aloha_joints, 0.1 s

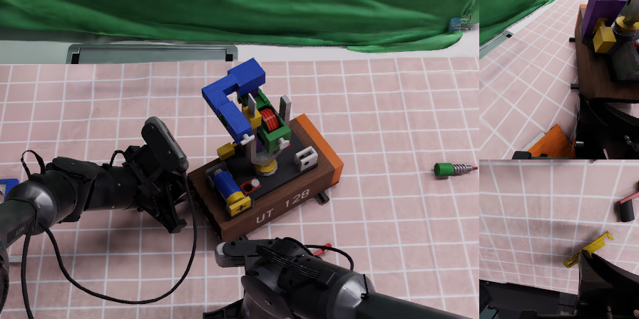R joints 52 108 -69 5 52 44, 203 -2 41, -4 9 -100, 11 -99 -9, 15. L joints -12 114 -62 -80 31 113, 420 102 35, 39 -60 -70, -84 -54 0, 7. Camera -1 14 861, 49 1 -87, 3 -100 0
[-0.202, 1.995, -1.083, -1.400, 0.541, 1.969, 0.07, 0.899, 1.877, -1.205, 0.088, 0.913, 0.764, 0.15]

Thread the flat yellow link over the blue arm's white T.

[-0.202, 1.995, -1.083, -1.400, 0.541, 1.969, 0.00, 0.908, 1.842, -1.152, 0.087, 0.883, 0.779, 0.00]
